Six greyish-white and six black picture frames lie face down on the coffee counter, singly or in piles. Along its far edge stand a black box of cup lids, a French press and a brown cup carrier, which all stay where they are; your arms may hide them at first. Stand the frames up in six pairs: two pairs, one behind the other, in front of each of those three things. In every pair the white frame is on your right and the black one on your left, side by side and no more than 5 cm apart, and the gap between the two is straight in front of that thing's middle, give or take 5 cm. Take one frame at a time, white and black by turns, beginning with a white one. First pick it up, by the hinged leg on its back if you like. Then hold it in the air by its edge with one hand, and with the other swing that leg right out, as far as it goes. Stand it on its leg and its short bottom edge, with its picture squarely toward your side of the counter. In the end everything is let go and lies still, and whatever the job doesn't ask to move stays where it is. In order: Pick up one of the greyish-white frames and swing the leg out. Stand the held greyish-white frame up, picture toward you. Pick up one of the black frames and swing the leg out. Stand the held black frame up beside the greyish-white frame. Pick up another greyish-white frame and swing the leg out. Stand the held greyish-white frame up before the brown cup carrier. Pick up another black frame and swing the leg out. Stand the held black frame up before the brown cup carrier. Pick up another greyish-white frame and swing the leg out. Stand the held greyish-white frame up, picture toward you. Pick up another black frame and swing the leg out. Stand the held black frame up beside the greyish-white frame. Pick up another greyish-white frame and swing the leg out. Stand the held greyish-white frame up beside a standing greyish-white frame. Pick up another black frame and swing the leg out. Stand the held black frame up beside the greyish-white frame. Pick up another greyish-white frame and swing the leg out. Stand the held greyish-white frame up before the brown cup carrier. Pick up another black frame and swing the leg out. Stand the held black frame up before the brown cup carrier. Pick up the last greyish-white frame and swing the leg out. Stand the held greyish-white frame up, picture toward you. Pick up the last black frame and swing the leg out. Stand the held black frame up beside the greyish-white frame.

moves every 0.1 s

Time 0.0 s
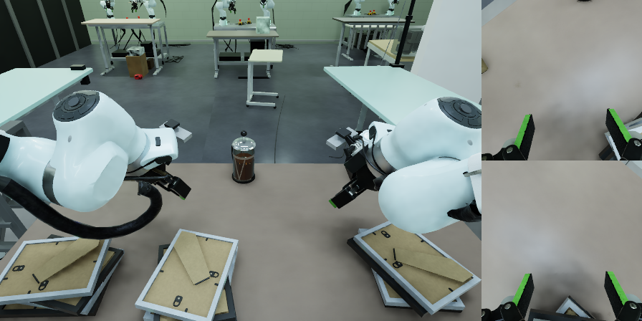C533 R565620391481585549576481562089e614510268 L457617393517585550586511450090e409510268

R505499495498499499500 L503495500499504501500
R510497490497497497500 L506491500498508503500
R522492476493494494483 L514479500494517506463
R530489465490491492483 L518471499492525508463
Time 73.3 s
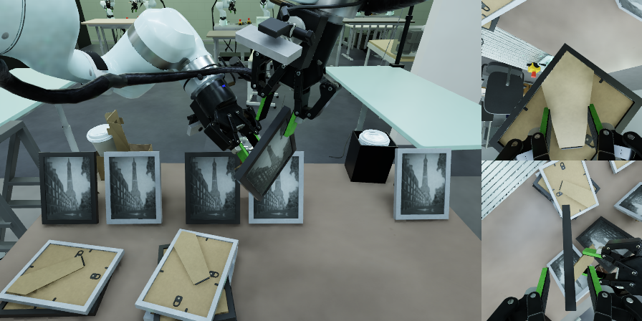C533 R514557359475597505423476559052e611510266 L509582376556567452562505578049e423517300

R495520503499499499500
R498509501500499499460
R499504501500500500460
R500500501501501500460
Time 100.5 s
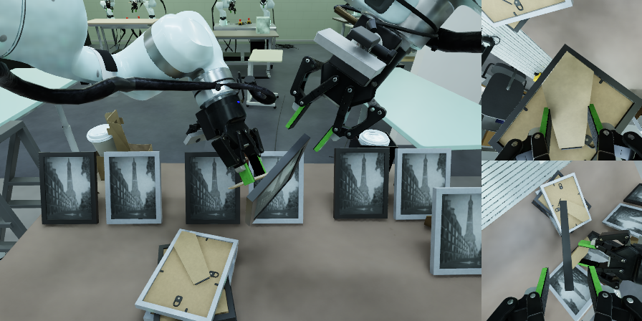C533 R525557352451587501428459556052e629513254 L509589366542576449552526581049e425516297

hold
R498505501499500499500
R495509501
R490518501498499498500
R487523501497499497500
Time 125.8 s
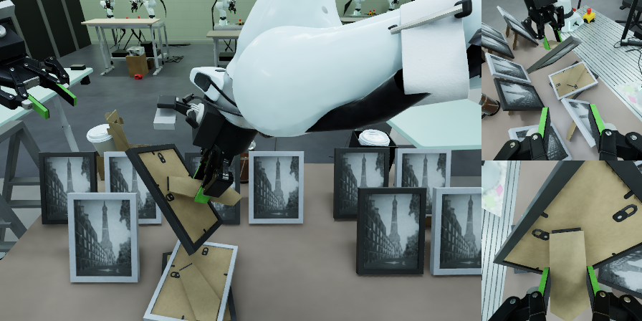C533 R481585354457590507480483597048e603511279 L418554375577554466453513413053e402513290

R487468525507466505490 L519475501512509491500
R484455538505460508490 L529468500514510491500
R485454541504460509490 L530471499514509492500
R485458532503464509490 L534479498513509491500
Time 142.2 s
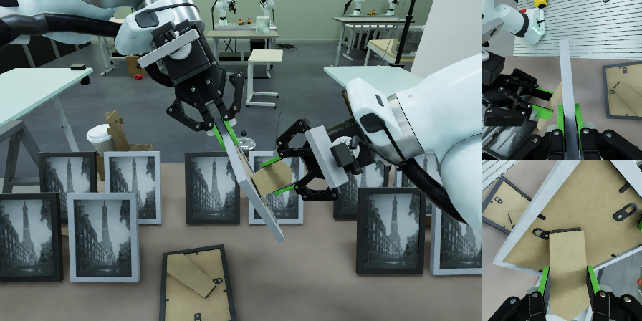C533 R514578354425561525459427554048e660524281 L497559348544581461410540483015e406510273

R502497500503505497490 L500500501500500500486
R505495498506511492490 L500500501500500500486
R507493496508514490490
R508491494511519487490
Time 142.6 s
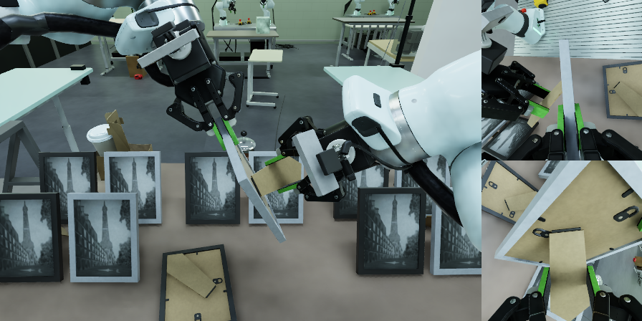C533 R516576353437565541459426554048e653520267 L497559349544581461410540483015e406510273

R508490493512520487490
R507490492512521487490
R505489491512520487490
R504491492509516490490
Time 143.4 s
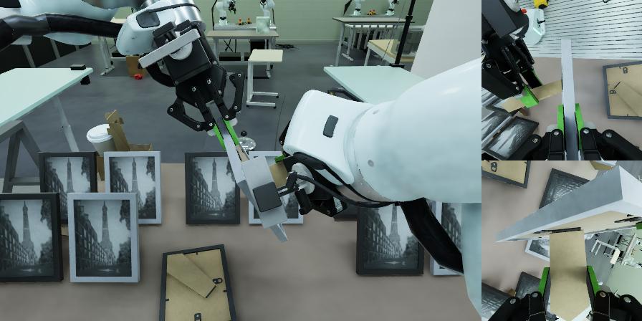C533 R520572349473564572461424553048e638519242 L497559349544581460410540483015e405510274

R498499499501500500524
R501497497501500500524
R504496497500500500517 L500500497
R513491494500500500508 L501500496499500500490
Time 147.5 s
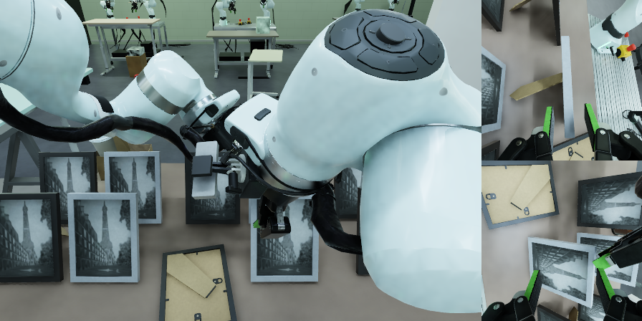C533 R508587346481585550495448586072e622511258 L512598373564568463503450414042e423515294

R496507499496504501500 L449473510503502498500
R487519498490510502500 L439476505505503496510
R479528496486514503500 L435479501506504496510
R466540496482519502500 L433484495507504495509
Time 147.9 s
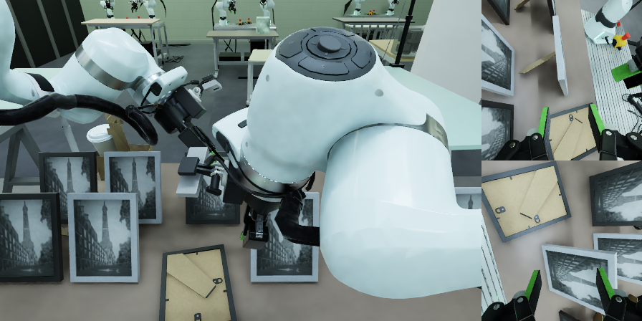C533 R502597345485591539512462592072e613511266 L487587376566566465496457410053e413512287

R458544497479523502500 L433485492507504494500
R453544501479524500500 L434488486509505492500
R452542505480523499500 L434490482510505491500
R456540509483522498500 L441492475514506489500
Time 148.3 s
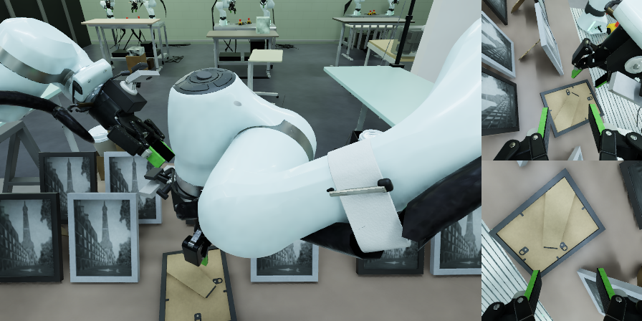C533 R484616345495599515544489589072e590515285 L460581371573562470485472405053e402511276

R459538511484520497500 L447492472517507487500
R470527511489515497500 L464494474516507488500
R478518509492510497500 L476495479514506490500
R490505502496505499500 L492499489508504495500
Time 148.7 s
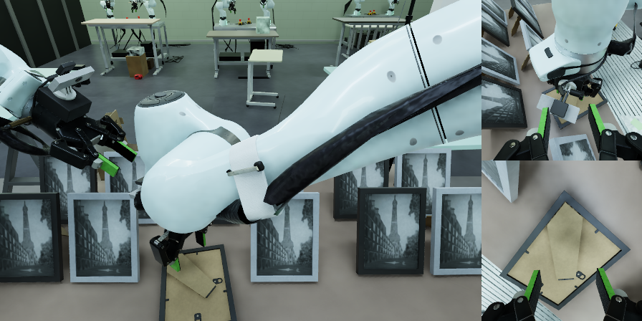C533 R473628350500600501560499580072e575525298 L446577362580555476474496404053e393512263

R496500499498502499500 L498500495504501498500
R500498498 L500502500
R501498498 L501502500
R500498499 L501502499
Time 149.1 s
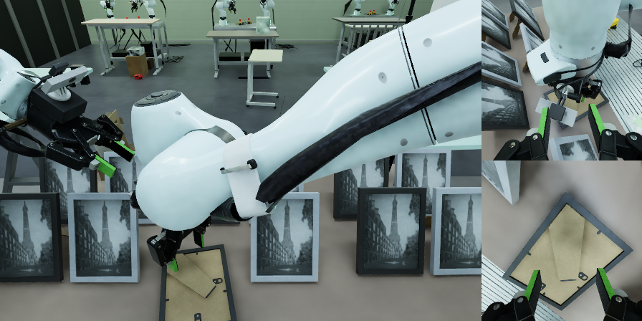C533 R472628350500600500561500579072e574526299 L446577361581554477473499404053e392512261

L501502499
L500502499
hold
hold
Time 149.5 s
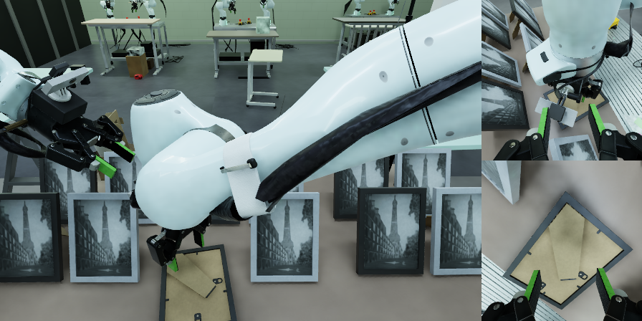C533 R472628349501600500561499579072e574526299 L446577361581555477473499404053e392513261

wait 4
R500506500
R500512500
R499525501
R498533501500500502500
R499534501
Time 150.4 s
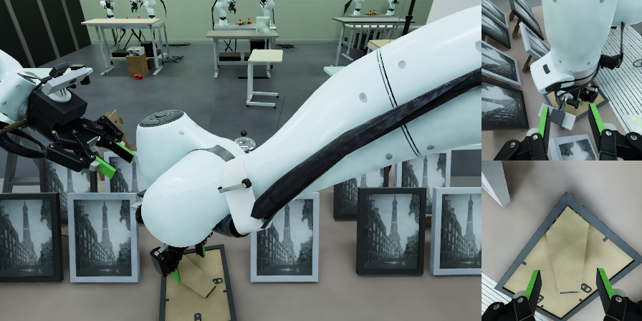C533 R472638349500600500561500579072e572528300 L446577361580555477473499404053e392513261

R499529501
R499516501
R499509501
R500502501
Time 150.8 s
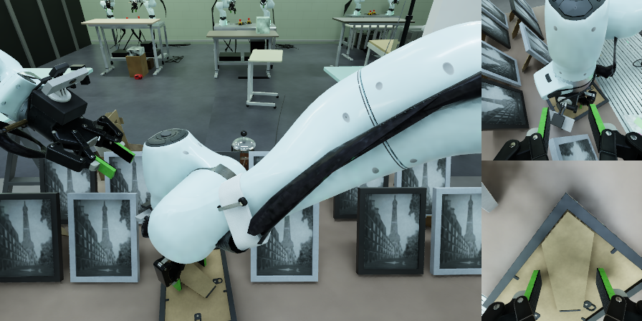C533 R472644349499600499561501579072e570530302 L446577361580555477473499404053e392513261

hold
R499501500501500500460
R500501500501500500460
R500501500501500500460
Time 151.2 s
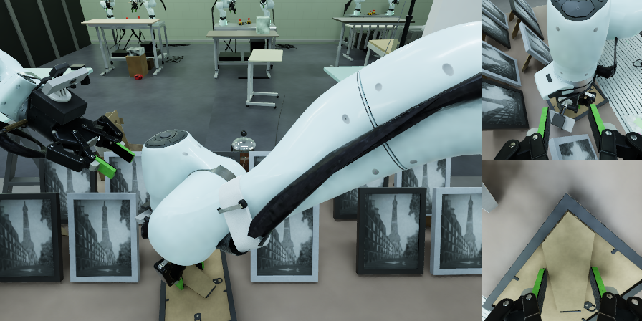C533 R472644349499600500561500579054e570530301 L446577361580555477473499404053e392513261

R500500501500500500460
R501499501499500499460
R501497500499500498460
R501485500496500495460
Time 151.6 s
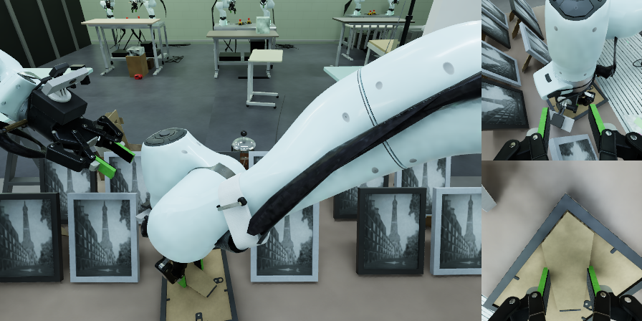C533 R473643350501600499562500579049e570530302 L446577361580555477473499404053e392513261

R500474499494500492490
R501457499491500488490
R502450498490500486490
R504446499486506487490
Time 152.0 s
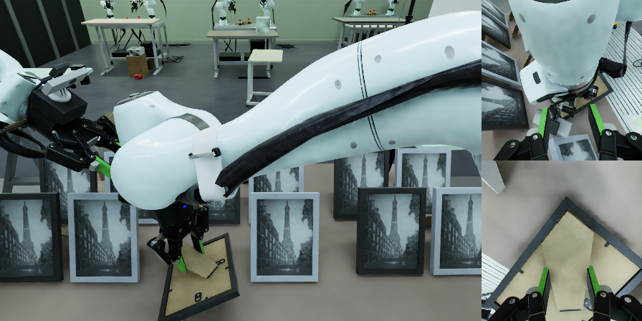C533 R475627349518598487563499578049e566534304 L446577361580555477473499404053e392513261

R506446502484511490490
R509453508481522498490 L502497501501502500500
R509459511480531504490 L504494502503504501500
R510467513480538512490e541478518 L507487506506510502500
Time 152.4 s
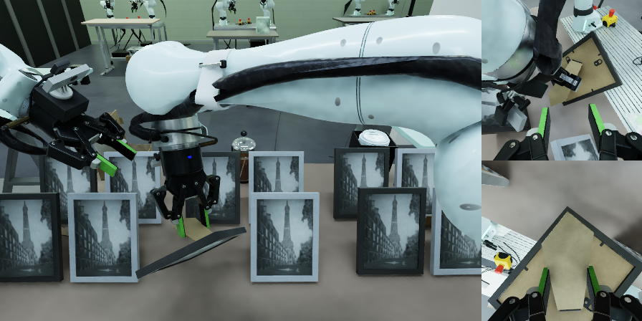C533 R478609353508590456586516548049e568539312 L447576361579556475469502405053e392512262

R512471512481541515490e553463504 L508482509509513502500
R511476510484543519490 L511477513510517502500
R512479509485543520490 L512476513511519502500
R509481510490541521490 L515478512510520502500
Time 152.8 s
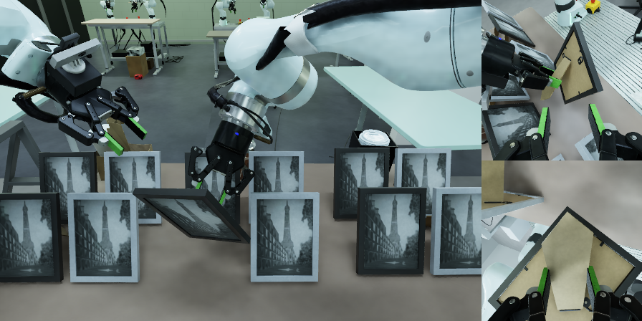C533 R483599360454572449588544483049e589523307 L452566366570563466447515417053e396511271

R509481510493540521490 L518482512510520501500
R506483507496531517490 L519489507508519500500
R505486504498523514490 L518493504507516500500
R500491502499511508490 L513497502504511500500
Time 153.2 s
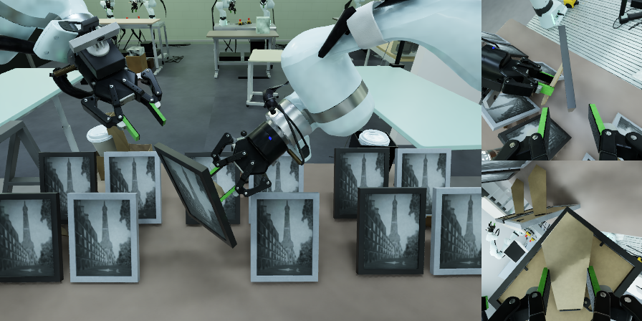C533 R486594364423556471562559449049e599514293 L460562368560568458428524435053e403511280

R499495501500505504490 L508499501502506500500
R498496498 L502500500501503499500
R497496500
R498497499
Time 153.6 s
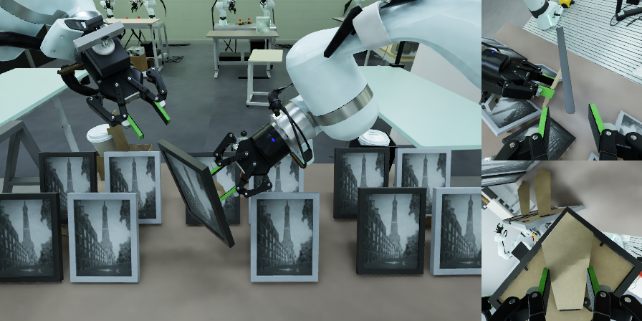C533 R486594364421555473560560447049e600513291 L461562368559568457426525438053e404511282

R498497499
R499497499
R499498500
hold
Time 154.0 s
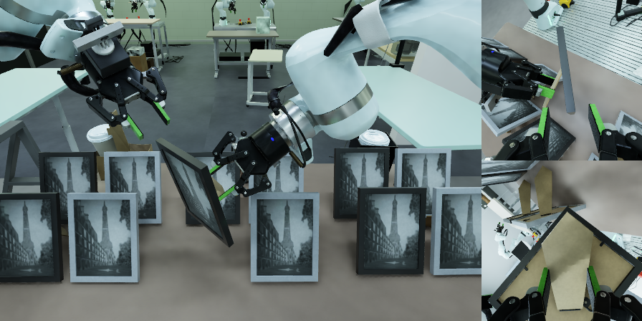C533 R485593364421555473560560447049e600513291 L461562368559568457426525438053e404511281

hold
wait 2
L503504498499499501500
L506507494
L513513488498498502500
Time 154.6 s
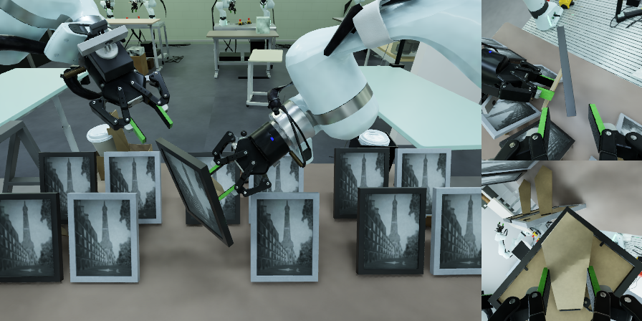C533 R485593364421555473560560447049e600513291 L463564367559568456426523437053e404511281

L516517484497496503500
L515517485498497503500
L512515488499498502500
L506507493500499501460
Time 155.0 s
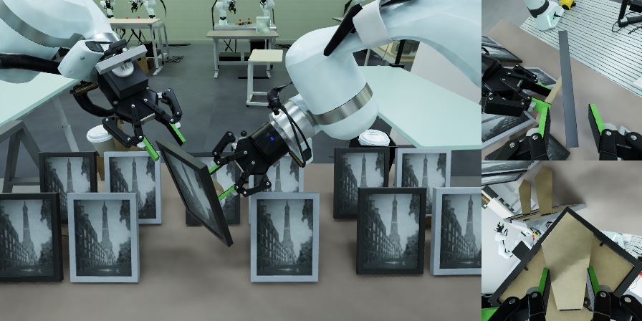C533 R485593364421555473560560447049e600513291 L469570361559568455428519434052e402511277

L502504497501499501460
L500500500501500501460
L499500500500500501462
L500500499500500500472
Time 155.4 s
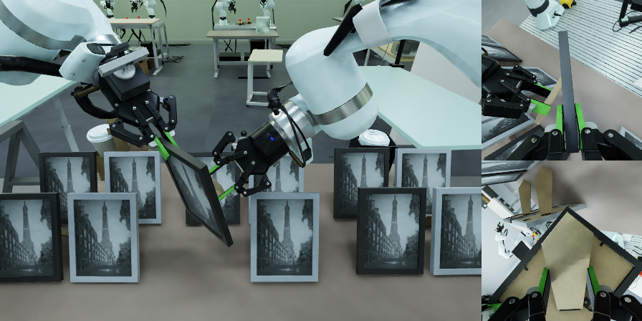C533 R485593364421555473560560447049e600513291 L469570361558568456428519434016e402511276

L499500500500500500483
R502499500502502498490 L499500500500500500486
R503498501505504496490 L499500500500500500486
R507495501510510492490 L500500500500500500486
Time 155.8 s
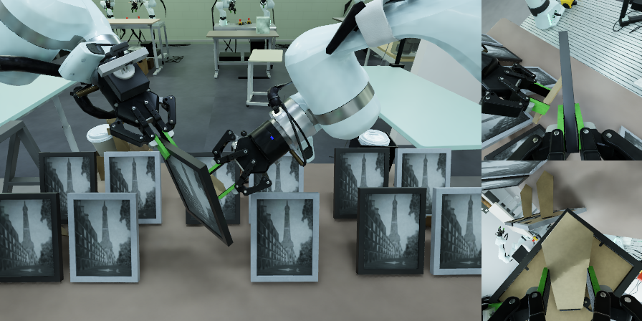C533 R486592365422559478560560447049e601513288 L469570361559568456428519433015e402511276

R510493500512513489490
R511491499515516487490
R511490499516517487490
R509491498516517488490
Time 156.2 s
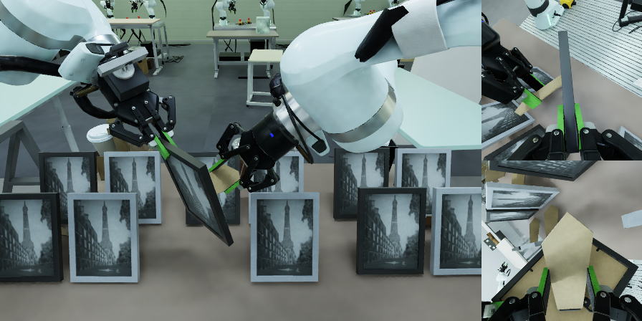C533 R490588365432572509558561447049e606510274 L469570361558568456428519434015e402511276

R509491497515516489490
R506493498511511491490
R504495499508508494490
R502498499504503497490
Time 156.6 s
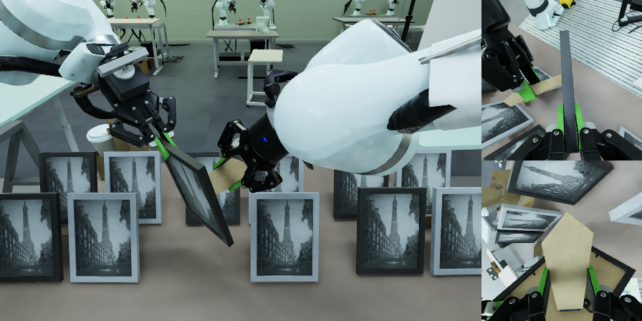C533 R493586364442577528557563447049e608510266 L469570361558568456428519434015e402511276

hold
R501499499501500500523
R500499499501499500523
R505495500501499500523
